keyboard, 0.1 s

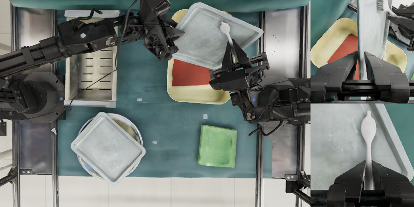R 208 584 158, -20 16 97, 83 -49 26, 6. L 61 563 186, 81 55 20, 39 -27 -88, 7. Camera 859, -1 100 -2, 100 1 0

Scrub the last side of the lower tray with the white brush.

R> a19 r8 w3 k1 x6 L> x7
